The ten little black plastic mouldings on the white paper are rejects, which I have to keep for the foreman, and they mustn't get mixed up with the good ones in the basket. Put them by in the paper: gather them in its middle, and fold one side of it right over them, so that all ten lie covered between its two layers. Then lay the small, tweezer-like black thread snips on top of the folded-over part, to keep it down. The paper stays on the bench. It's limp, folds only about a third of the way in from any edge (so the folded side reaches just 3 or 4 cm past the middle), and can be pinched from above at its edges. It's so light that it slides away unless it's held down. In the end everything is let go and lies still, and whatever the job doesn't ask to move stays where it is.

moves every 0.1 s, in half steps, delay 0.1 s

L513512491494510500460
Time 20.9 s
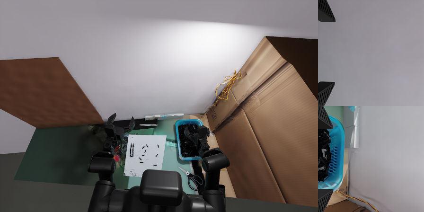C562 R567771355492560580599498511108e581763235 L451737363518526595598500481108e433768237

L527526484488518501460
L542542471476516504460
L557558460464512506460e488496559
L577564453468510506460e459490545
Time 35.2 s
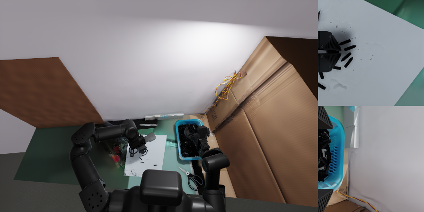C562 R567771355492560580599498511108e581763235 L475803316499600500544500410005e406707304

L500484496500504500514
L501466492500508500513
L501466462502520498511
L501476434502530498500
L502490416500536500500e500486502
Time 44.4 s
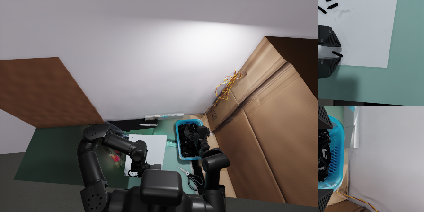C562 R567771355492560580599498511108e581763235 L482801277500600501496501400021e416706309

L502524500
L500514496
L500506500
L500506500
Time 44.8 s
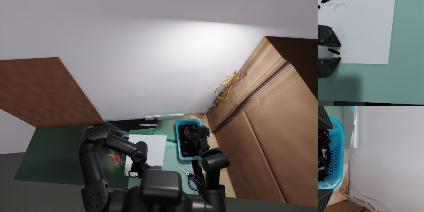C562 R567771355492560580599498511108e581763235 L482805276500600500493500400021e417710308

L500504500
L500504500
L500504500
L500504500
L500504500
L500504500
L500502500500498500479
L500500500500498500479
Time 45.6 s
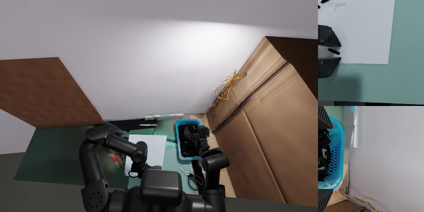C562 R567771355492560580599498511108e581763235 L482804276500600500493500400019e417710308

L498502500500500500485
L496502500
L496484502500494502500
L496464504500490502500e494464504
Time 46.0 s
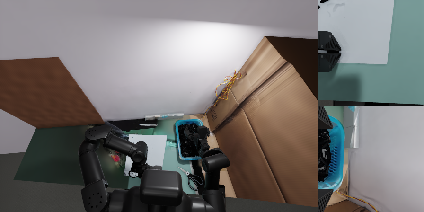C562 R567771355492560580599498511108e581763235 L482804276500600500494500400005e416709308

L495462538502474500496
L491470567502460500496
L488484591502452500496
L489494599502450500496
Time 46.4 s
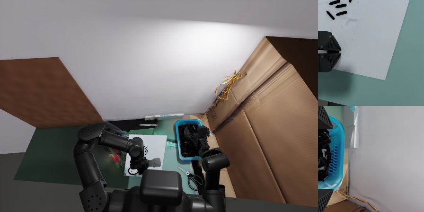C562 R567771355492560580599498511108e581763235 L481798284500600499515499401005e411703307

L491510575502454500496
L493520551502462500496
L493530521500480500496
L495534508500494500496
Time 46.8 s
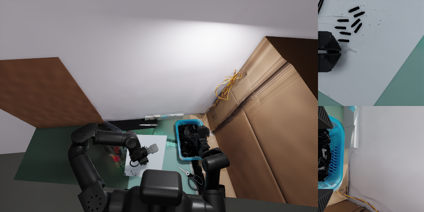C562 R567771355492560580599498511108e581763235 L479800297500600501543501410005e405702304

L498520496
L500508496
L500502500
hold
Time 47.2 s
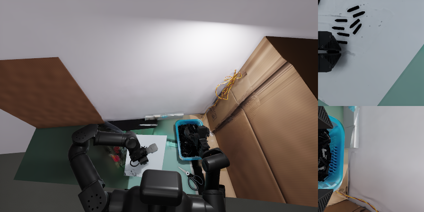C562 R567771355492560580599498511108e581763235 L479803298500600500544500410005e405704303

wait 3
R483500485496492500460 L498482498502498496524
R466502472492484501460 L498462498505496492524
R442498450484484499460 L474458500514490477520
R423498433478488498460 L448464496522486464508
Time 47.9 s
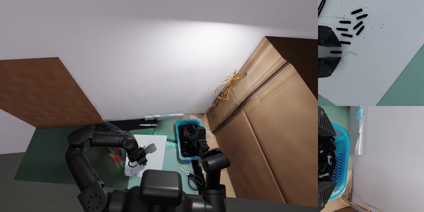C562 R562772351487563576598500518080e582762236 L478799298505600504546501411023e398703297

R404498410468492494460e565468566 L418480480523484460500
R382498386460492495470e577456575 L410488474525486458500
R362502363447496494483e635410603 L422500473519486461500e420466241
R359516337435502490494e681334658 L436508472517486463500e463456276
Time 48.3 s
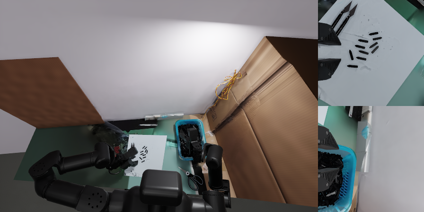C562 R547769344483568571598502522036e590758244 L463796299530593523555503417028e373701261

R379566318421510481500e662294695 L456522473509490479500e487468373
R416616305412520472500e601282712 L478536471500496494500e500490466
R455660307407534466500e540304698 L497520490
R483688313407544462500e488346675 L500508494
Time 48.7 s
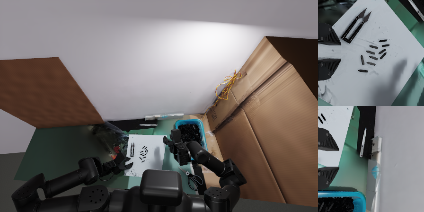C562 R517767328474580554595514527032e604741266 L456800295540587530559501420028e369697238

R513692339411552458500e462388641
R529678372421554459500e443430606
R535636419440550468500e449462570
R520576471465536482500
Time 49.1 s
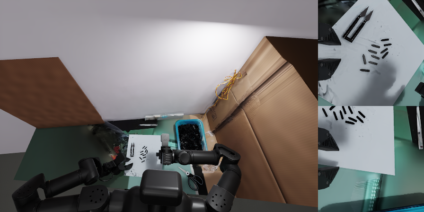C562 R512792304494599514600506496032e600728285 L456800295540587530559501420028e369697238

R502542496482518495500
R496538498488506501500
R498530500494502500500e495478518
R502520500e496468524
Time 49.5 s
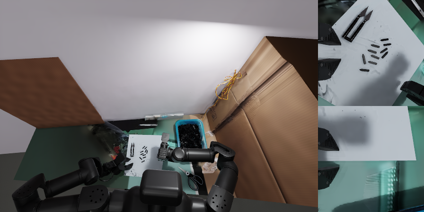C562 R513803302499600500599501483032e596727288 L456800295540587530559501420028e369697238

R504506506
hold
hold
hold
